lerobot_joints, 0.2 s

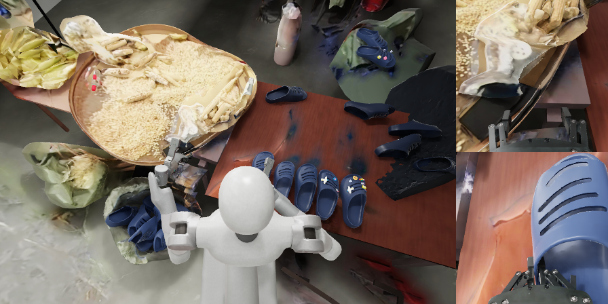R joints 2 28 -44 -115 77 12 -60, 400 -69 78, 67 15 -72, -19 -91 -37, 6. L joints 4 16 -21 -117 12 55 -51, 462 317 203, 78 -22 -58, -27 -96 0, 70. Camera -155 39 1390, 47 3 -88, 3 -100 -2
{"right_j1.pos": 1.9, "right_j2.pos": 28.4, "right_j3.pos": -44.0, "right_j4.pos": -114.8, "right_j5.pos": 76.7, "right_j6.pos": 11.8, "right_j7.pos": -59.8, "right_grip.pos": 9, "left_j1.pos": 3.7, "left_j2.pos": 15.7, "left_j3.pos": -21.4, "left_j4.pos": -116.6, "left_j5.pos": 12.4, "left_j6.pos": 55.4, "left_j7.pos": -51.2, "left_grip.pos": 100}

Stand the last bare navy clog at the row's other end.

{"right_j1.pos": 0.3, "right_j2.pos": 28.0, "right_j3.pos": -43.2, "right_j4.pos": -114.0, "right_j5.pos": 75.2, "right_j6.pos": 12.1, "right_j7.pos": -58.2, "right_grip.pos": 0, "left_j1.pos": 3.7, "left_j2.pos": 15.7, "left_j3.pos": -21.4, "left_j4.pos": -116.6, "left_j5.pos": 12.4, "left_j6.pos": 55.4, "left_j7.pos": -51.2, "left_grip.pos": 100}
